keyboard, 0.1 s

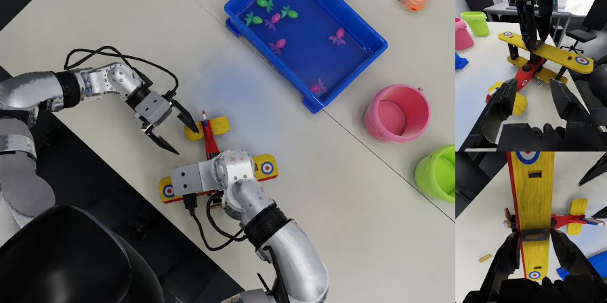R -15 795 51, -17 99 -4, -22 0 98, 50. L -82 809 126, 70 34 -63, -67 -1 -74, 49. Camera 905, 0 99 13, 100 0 0

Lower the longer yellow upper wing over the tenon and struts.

R> f3 x41
